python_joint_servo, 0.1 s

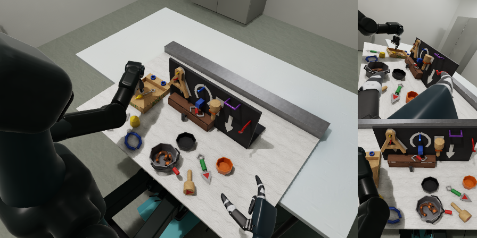R joints 1 -52 -23 -13 23 -3 27, 382 -349 257, 48 88 -6, 83 -43 36, 95, tips -2 28 199, 4 137 199, -12 80 139, -35 88 135, -57 99 133. L joints -69 0 53 39 142 13 -64, 556 334 66, -4 -25 -97, 41 88 -24, 37, tips -16 77 182, -7 167 173, 5 111 123, 28 117 119, 51 127 115. Camera 28 -422 942, 47 43 -77, 67 -74 0
right.servo_j([0.019, -0.911, -0.397, -0.227, 0.402, -0.047, 0.465])
right.gripper.move(0.095)
right.move_thumb(-0.002, 0.028, 0.199)
right.move_index(0.004, 0.137, 0.199)
right.move_middle(-0.012, 0.080, 0.139)
right.move_ring(-0.035, 0.088, 0.135)
right.move_little(-0.057, 0.099, 0.133)
left.servo_j([-1.209, 0.007, 0.925, 0.680, 2.483, 0.231, -1.112])
left.gripper.move(0.037)
left.move_thumb(-0.016, 0.077, 0.182)
left.move_index(-0.007, 0.167, 0.173)
left.move_middle(0.005, 0.111, 0.123)
left.move_ring(0.028, 0.117, 0.119)
left.move_little(0.051, 0.127, 0.115)

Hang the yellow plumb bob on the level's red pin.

left.servo_j([-1.205, 0.008, 0.933, 0.711, 2.482, 0.246, -1.092])
left.gripper.move(0.044)
left.move_thumb(-0.016, 0.078, 0.183)
